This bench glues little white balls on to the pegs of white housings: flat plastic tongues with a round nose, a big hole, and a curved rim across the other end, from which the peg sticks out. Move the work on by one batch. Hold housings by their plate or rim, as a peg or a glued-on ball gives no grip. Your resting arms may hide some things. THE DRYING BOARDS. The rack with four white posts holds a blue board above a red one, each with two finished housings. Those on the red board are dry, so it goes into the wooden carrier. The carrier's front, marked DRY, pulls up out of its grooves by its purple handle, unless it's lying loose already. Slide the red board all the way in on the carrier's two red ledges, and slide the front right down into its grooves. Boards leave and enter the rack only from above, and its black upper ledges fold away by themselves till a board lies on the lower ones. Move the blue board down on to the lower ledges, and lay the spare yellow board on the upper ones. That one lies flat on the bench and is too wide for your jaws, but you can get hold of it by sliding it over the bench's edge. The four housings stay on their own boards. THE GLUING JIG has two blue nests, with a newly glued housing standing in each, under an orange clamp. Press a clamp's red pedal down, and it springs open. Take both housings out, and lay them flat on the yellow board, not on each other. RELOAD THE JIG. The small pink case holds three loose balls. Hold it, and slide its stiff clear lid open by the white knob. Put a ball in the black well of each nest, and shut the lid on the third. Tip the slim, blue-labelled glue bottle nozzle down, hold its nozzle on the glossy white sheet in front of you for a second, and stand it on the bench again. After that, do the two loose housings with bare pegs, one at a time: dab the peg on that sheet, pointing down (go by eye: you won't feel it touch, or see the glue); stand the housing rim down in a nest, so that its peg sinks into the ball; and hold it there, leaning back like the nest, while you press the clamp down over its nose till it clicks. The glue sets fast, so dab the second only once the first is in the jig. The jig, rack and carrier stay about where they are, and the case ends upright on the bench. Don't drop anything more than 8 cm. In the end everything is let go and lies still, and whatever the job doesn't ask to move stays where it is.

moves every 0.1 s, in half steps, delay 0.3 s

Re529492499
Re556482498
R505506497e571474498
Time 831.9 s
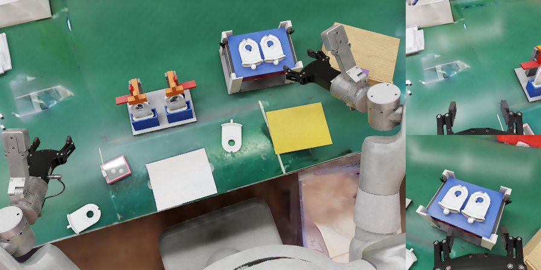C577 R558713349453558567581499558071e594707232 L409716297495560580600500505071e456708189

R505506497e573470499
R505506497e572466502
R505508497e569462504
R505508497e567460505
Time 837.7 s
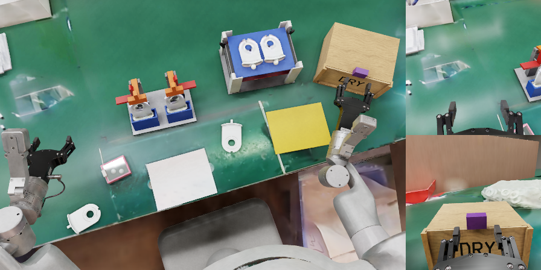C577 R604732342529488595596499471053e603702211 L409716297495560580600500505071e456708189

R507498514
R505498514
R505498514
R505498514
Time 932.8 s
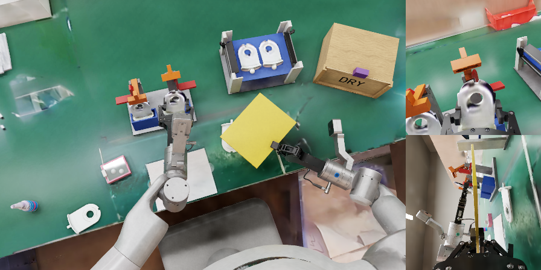C577 R544739300410500543500600500004e623688212 L481732328498529596599515497052e437701201

R428500489499476502497 L493494488487516511490
R430500492502478501497 L496492491487518509490
R428500491502478501497 L497494489485518509490
R426498489499478502497 L497494489485518510490
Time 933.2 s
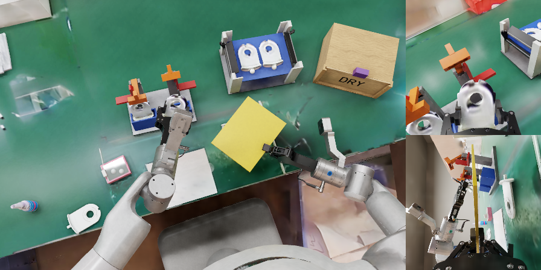C577 R539740298407501537500600499004e622690214 L482732324509542590596521480052e429697200

R426498491499478502497 L499494487485518510490
R426500491502476501497 L499496487485520510490
R428498491502478501497 L499496487487520509490
R428498491502478501497 L497494489487518509490
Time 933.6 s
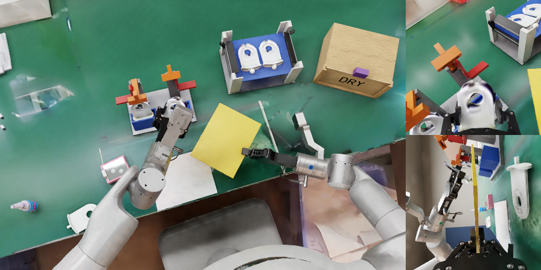C577 R523741295402501519500600499004e618695223 L481732321518554582590525464052e423691203

R424498488499476502497 L499496487485518510490
R426498491499478502497 L499494489485518510490
R425496493501478502497 L499496489485518510490
R424498490502478501497 L496496491485518510490
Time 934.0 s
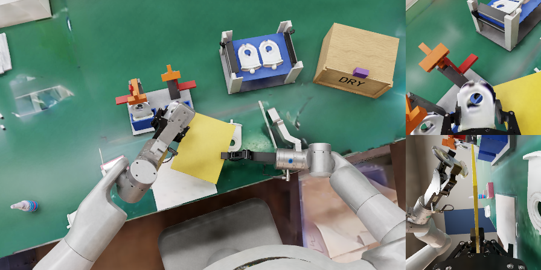C577 R509742291400501503501600499004e611699232 L481732318525564572582525449052e418685207

R425496493502478501497 L494496490487518511490
R455494498499486502497e477500548 L493496488482520512490
R482494504e498494531 L494498482477524515490
R501502502 L493494486479528515490
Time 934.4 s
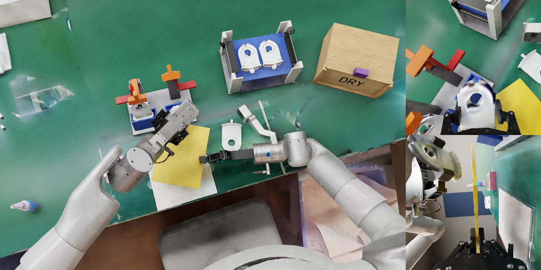C577 R496742289401501489501600499004e603703240 L482732315529573562574524437052e415680212

L495494486479528515490
L493496486479526515490
L497496487479528515490
L496496484477528517490
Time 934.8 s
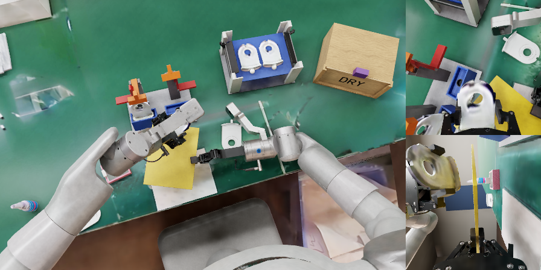C577 R490742288402500483500600499004e600703247 L482732310532585542557518420052e412670221

Re511492511 L496494484477528517490
Re511492513 L495498486479526515490
L495504488482522514490
L496518493487514509490
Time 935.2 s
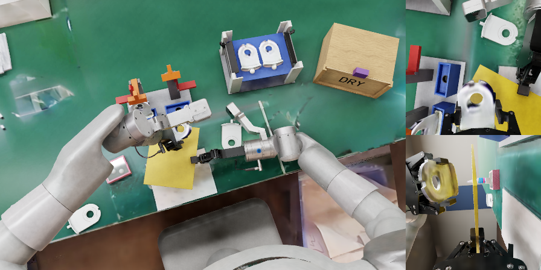C577 R490742289402500483500600499004e600703247 L481732306529593523541510409052e413660231

L499526498495508505490
L499524498
L501520496
L499518498
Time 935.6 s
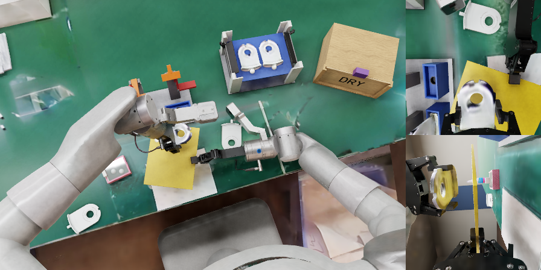C577 R490742288402500483500600499004e601702248 L481734303523597506525500403052e417653240

Re508494510 L499518498
Re508494510 L501516498
L501514498
L501514498
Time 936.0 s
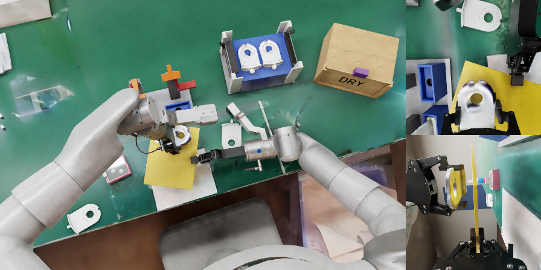C577 R490742289401500483500600499004e602701248 L481738303523597506524500403052e418654240

L501514498
L501510498
L501506498
hold
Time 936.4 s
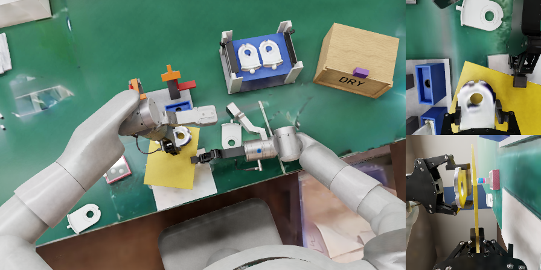C577 R490742289401500483500600499004e602701250 L481740303523597506524500403052e418655240

hold
hold
L500502500500500500514
L500500500500500500514
L500470500500500500513
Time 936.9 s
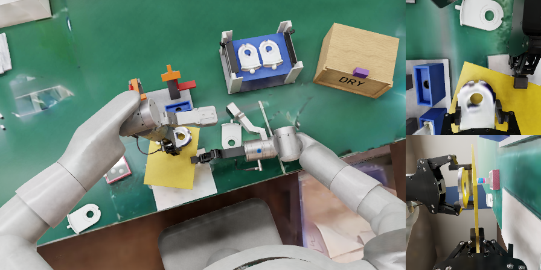C577 R490742289401500483500600499004e602701250 L481741303523597506524500403052e418656240

L500440500502498499500
L498428506
L494454509510488494500
L489478511517478490500
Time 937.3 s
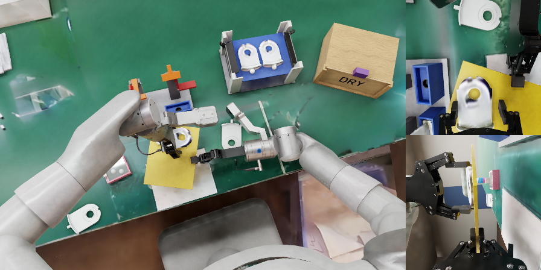C577 R490742289401500483500600499004e602701250 L481738303523597505524500403064e418655240

R529498508500510500497 L486494505518478488500
R559496513500520500497 L491500502516480488500
R578502510501524498497 L491500502516482488500
R578504504499522498497e563474459 L492502500516482488500
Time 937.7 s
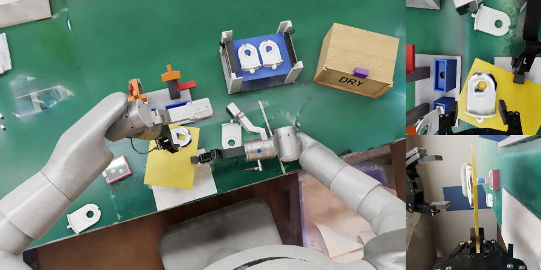C577 R490742289401500483500600499004e602701250 L479730305525596515532506406065e414654236

R577504506498522499497e558470461 L491500502515480490500
R577504506499522498497 L491502502513480489500
R577502508499522498497 L491502502515482490500
R577502506498522499497 L489502503515482490500
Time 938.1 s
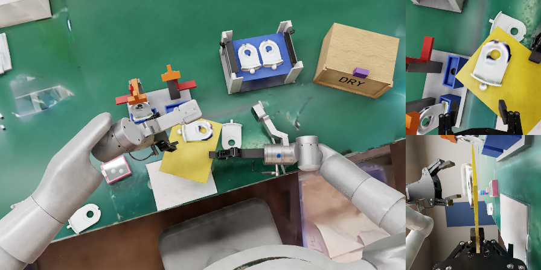C577 R504740293400500500500600500004e614697241 L477730307529590532547515413065e409661224

R575502505498522499497 L491502502514482487500
R573502505499522498497 L491500504516480488500
R575502507499522498497 L489502501515480490500
R575502507498522499497 L492502500515482490500
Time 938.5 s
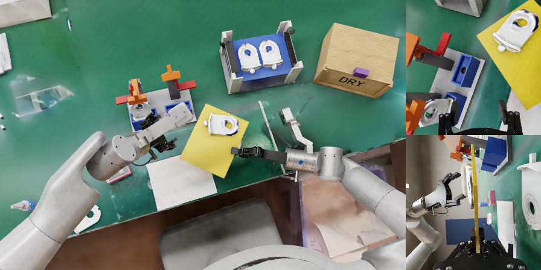C577 R519740296401500516500600500004e623691234 L475730308530583546560521423065e408667215

R575502505498522499497 L491502502515482490500
R575500505498522499497 L489502501515480490500
R575500507498522499497 L489502501513482489500
R545502502498512499497 L494504498506490493500
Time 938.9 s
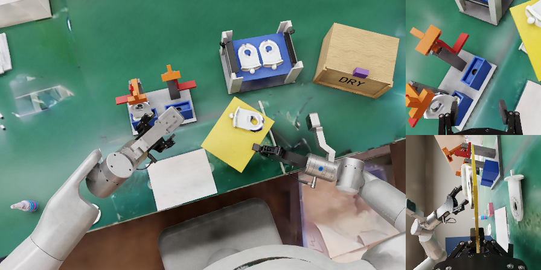C577 R534739298405500532500600500004e629685228 L472730310529575560571525435065e408672206

R516504496 L491502504513484491500
L487498509522476487500
L485506500521472485500
L485506502521472485500
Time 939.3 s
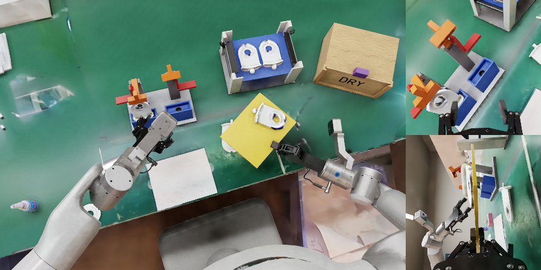C577 R544739300409500542500600499004e632681223 L470730311526567570580526446065e409676200

L486504505521472483500
L484506506523472483500
L484506506523472485500
L484508506521472485500
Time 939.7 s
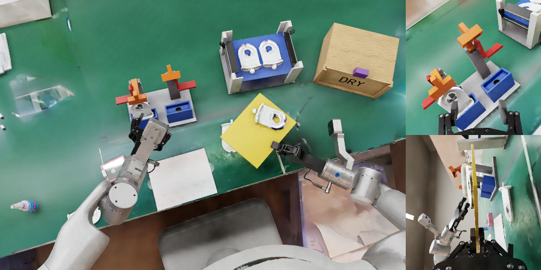C577 R545739300409500542500600499004e632681223 L467730313516551584591525467065e412681193

L484506506523472485500
L481506508523472485500
L491508502511484490500
L491506504511486490500
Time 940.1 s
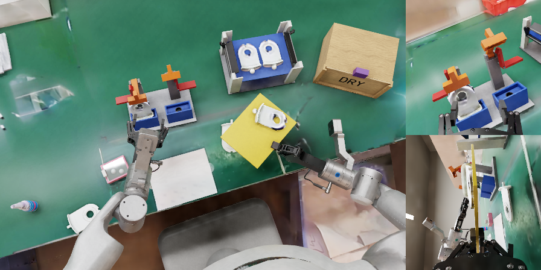C577 R545739300409500542500600499004e632681223 L463730315502534594598518491065e418688190

L486498507515482490500
L490504506515482491500
L490504506515482491500
L488504505513482491500
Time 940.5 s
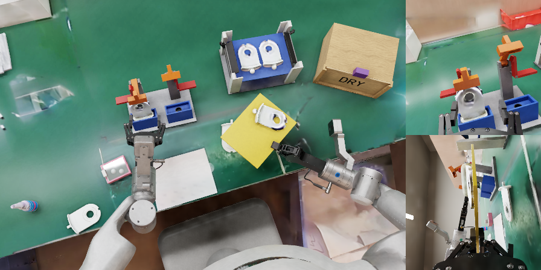C577 R545739300409500542500600499004e632681223 L461730316493525597599512504065e423692189

L488504505513482491500
L491500504510488492500
L496502501503496497500
L496500501
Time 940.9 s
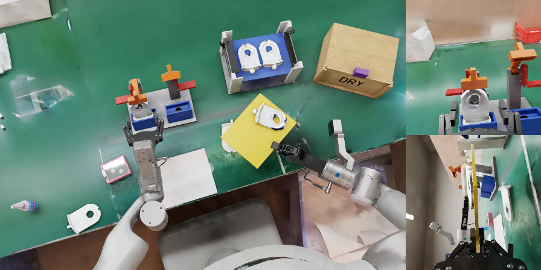C577 R545739300409500542500600499004e632681223 L459731317480514597598503520065e430698189

hold
hold
hold
hold
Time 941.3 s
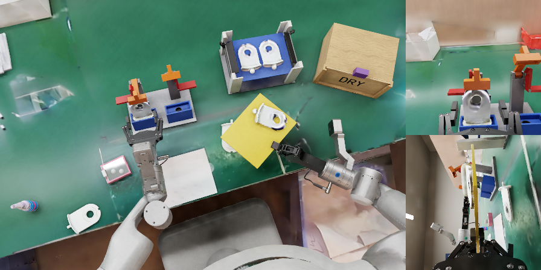C577 R545739300409500542500600499004e632681223 L458731317477512597597500523065e433700191

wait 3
L492502529500500500506
L485504558502500501506
L482498568
L484498562
L487498559
L492502539
L495508519
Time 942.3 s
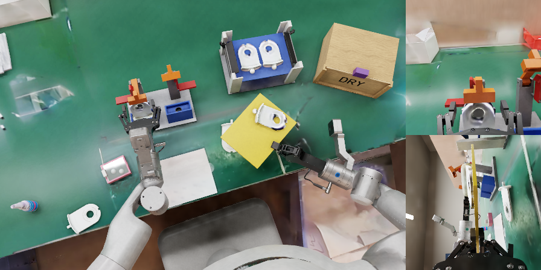C577 R545739300409500542500600499004e632681223 L455732327477512597597500523070e435701197

L498516508
L501518504e516508502
L504516501e516508500
L502520499
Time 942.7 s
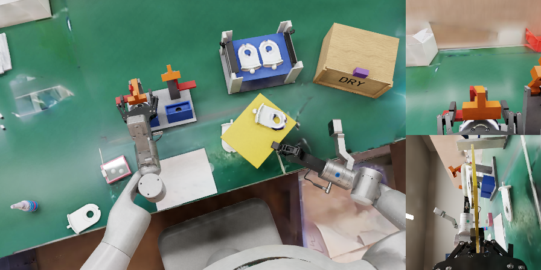C577 R545739300409500542500600499004e632681223 L454734334477511597597501523070e437701202

L501516496
L501508496
L504494493
L505484489
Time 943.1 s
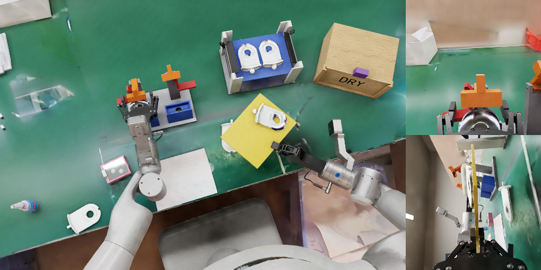C577 R545739300409500542500600499004e632681223 L454736335477510597597500523070e439702202

L509490475
L511502466
L511506474
L511516482
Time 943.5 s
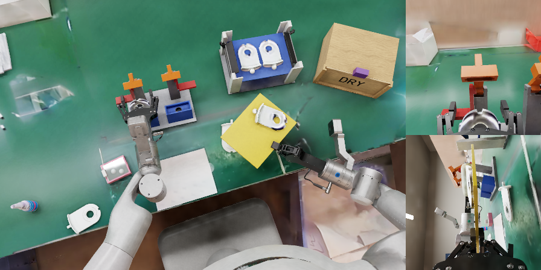C577 R545739300409500542500600499004e632681223 L454734333477511597597500523070e438702201

L508518486
L507522487
L508518494
L507516498
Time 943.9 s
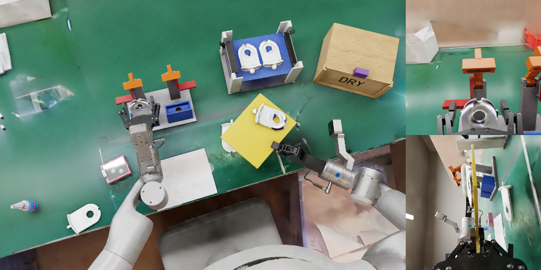C577 R545739300409500542500600499004e632681223 L455735329477511597597500523070e438702198

L505516497502500501500
L504514499
L506516500
L506512500
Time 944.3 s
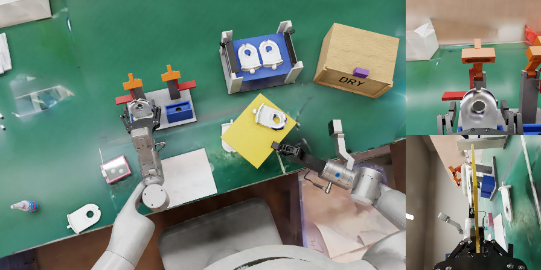C577 R545739300409500542500600499004e632681223 L455738328477511597597500523070e439703198

L504508499
L504502499
L506500500
L506500500
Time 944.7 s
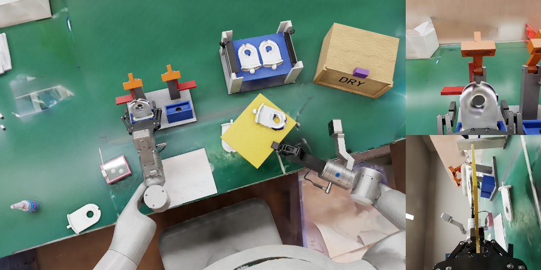C577 R545739300409500542500600499004e632681223 L455741328476510597597500524070e440703198

L506500500
L504500499
L504500499
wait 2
L502500501502500501460
L502500501502500501460
L502502501500500500460
L500500500500500500460
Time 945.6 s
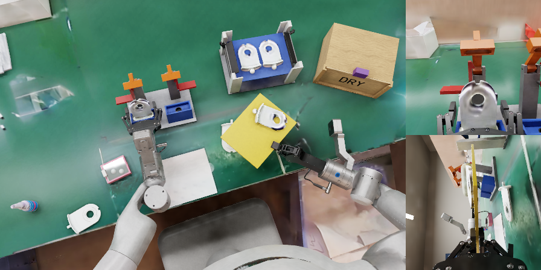C577 R545739300409500542500600499004e632681223 L456741328477510597597500524065e440703198

L500500500500500500460
L500500500500500500460
hold
hold
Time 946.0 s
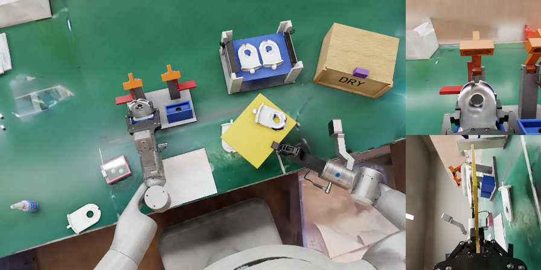C577 R545739300409500542500600499004e632681223 L456741328477509597597500524052e440703198

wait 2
L499480504
L497460510
L501444498496504501490
L505438483493508502490
L510460472487518509490
L514488469480524513490
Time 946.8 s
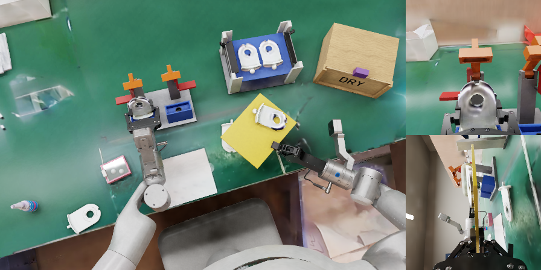C577 R545739300409500542500600499004e632681223 L456737328477511597597501523052e438702197

R470502494500492500497 L512498472480524513490
R441502489500482500497 L512494478485520510490
R424498488502478501497 L509494482485518509490e471476484
R423498492502478501497 L511496480485520509490
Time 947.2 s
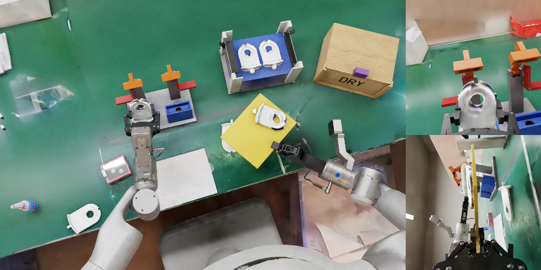C577 R545739300409500542500600499004e632681223 L458732323487519597599508512052e429697193

R423498492501478502497 L508494479485518510490
R425496495501478502497 L507496481485518510490
R423496494501478502497 L511494482487518509490
R423496494502478501497 L509496482485518510490
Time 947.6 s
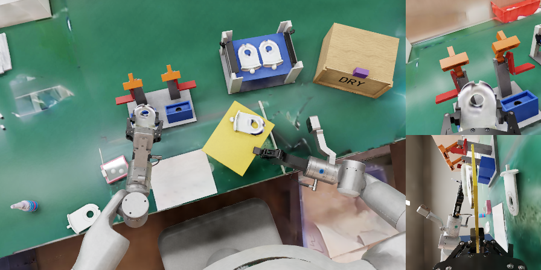C577 R531741295404501527501600499004e628686228 L461732318501532595598516494052e422691189

R423496494502478501497 L509496482485518510490
R423496494501478502497 L509492482487518509490
R421496494501476502497 L509494480485518509490
R423496494501478502497 L509494482485518510490
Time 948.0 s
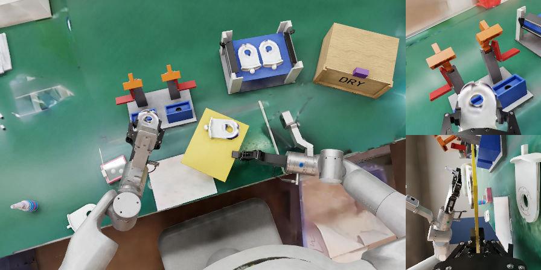C577 R516742293401502511502600499004e621692235 L464732314510543590595522479052e416686189

R423494494503478503497 L510494484485518510490
R422496492501476502497 L511496482485520510490
R421494494501478502497 L511494482487520509490
R451492499501488502497 L510494478484522512490
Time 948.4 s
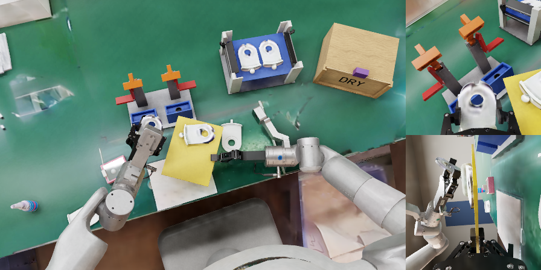C577 R502743290400501495501600499004e612697243 L466732310518554582590524464052e412680190

R479490503 L513494473479526515490
R495496503 L513492474477526515490
R498498501 L513492474477526515490
R498498501 L515492475479528515490
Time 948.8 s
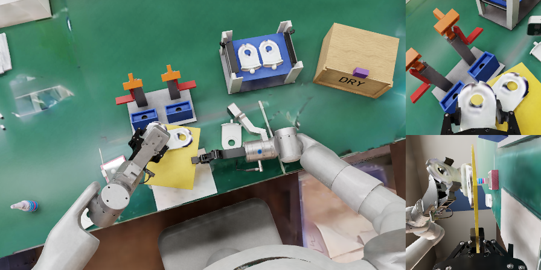C577 R491742289401500483500600499004e603700250 L469733304526566571581525447052e409676192

R498498499 L515492475480528513490
R496496499 L515492475480528513490
R496496499 L512494476479528515490
R496496499 L512494476477528515490
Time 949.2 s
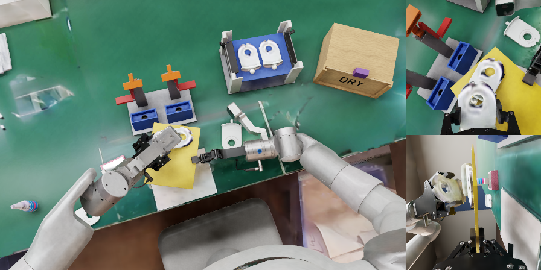C577 R491742289401500483501600499004e603700250 L472733297531580552566522428052e406670199

L512494476477526515490
L512494476479526515490
L515494475479528515490
L512500476479526515490
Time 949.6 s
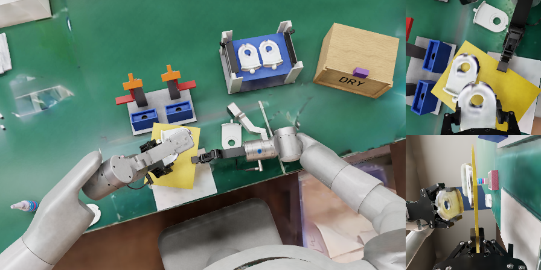C577 R491742289401501483501600499004e603700250 L475733291531590531548513413052e405665209

L511504480482524514490
L507516487487516509490
L503522497495508505490
L501520498
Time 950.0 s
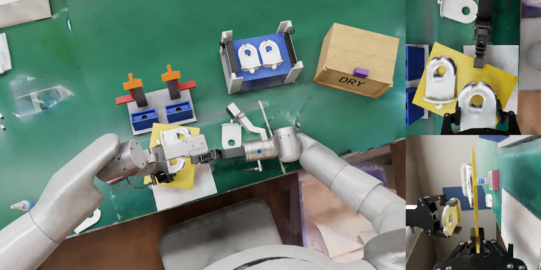C577 R490742289401500483500600499004e603700250 L478733284526596511530503404052e407659221

Re504494509 L501518498
Re504494509 L501518498
R503504503 L501516498
R503502503 L502514501
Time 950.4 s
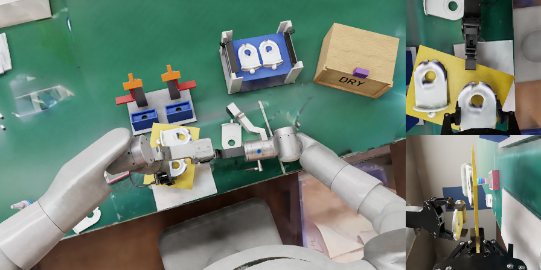C577 R490742288401500483500600499004e603700250 L478736283523597506524500403052e409658225

R503502503 L500514500
R504502501 L500514500
R504502501 L500512500
R504502501 L501508498
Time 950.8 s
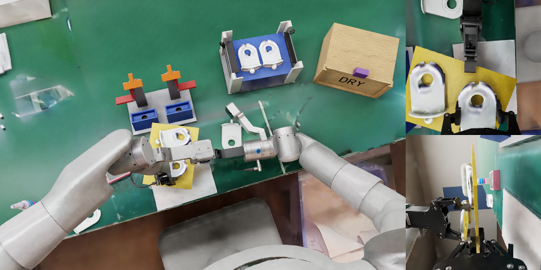C577 R490742289401500483500600499004e603700251 L479739283523597506524500403052e409659225

L501506498
hold
hold
hold
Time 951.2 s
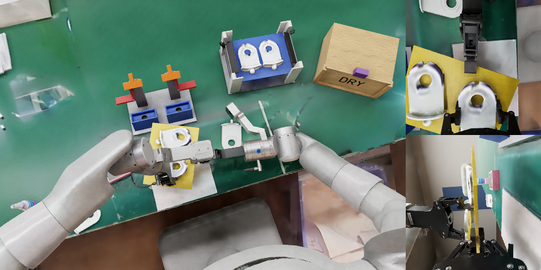C577 R490742289401500483500600499004e603700251 L479741283523597506524500403052e409660225

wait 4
L500500500500500500514
L500498500500500500514
L500468500500500500512
L500438500
R500504500 L500436506
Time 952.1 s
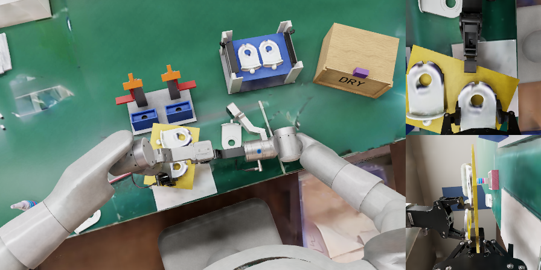C577 R490742288401501483501600499004e604700251 L479741283523597506524500403052e409660225

R500506500 L474450505
R500504500 L449460499
L454468502
R518480503501510498497 L452478500
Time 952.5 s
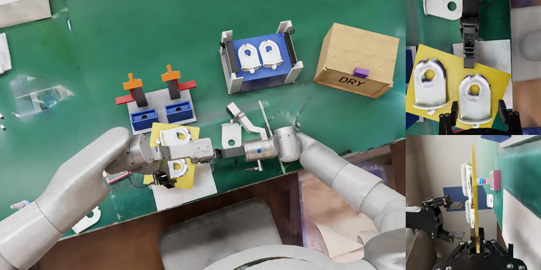C577 R490741289401500483500600499004e604700251 L477733282523597505524499403064e408656225

R537456508501522498497 L441480495
R551454503500524500497 L433480495
R555464504498526499497 L461486500
R556464517499528498497 L489492503
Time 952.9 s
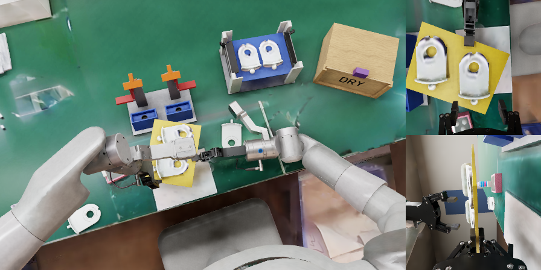C577 R492738290401500489500600500004e607699249 L468728281523597505524499403064e404651219

R544476512499522498497 L501494502
R543480516501522498497 L501494502
R549476527499530498497 L501496502e499484504
R538482522498522499497 L501496502e499482504
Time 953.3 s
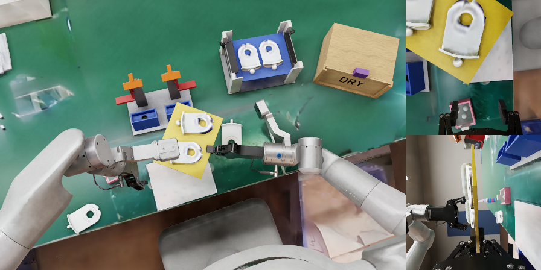C577 R501730294400500506500600500004e618694239 L461727281523597505524499403064e402649214

R536486520498522499497 L499494504
R544482538500530500497 L501494504
R537486526501522498497 L503494503
R534494528499520498497 L503494503
